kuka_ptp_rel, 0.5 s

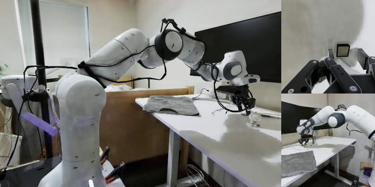R joints 3 50 -17 -64 8 133 15, 838 -136 22, 30 -15 -94, 41 91 -1, 46. Camera -61 -440 261, 53 82 -19, 84 -54 1

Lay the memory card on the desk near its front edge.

PTP_REL {A1 -0.01, A2 0.86, A3 0.07, A4 -0.39, A5 0.21, A6 1.23, A7 -0.05}
GRIP(47.0)
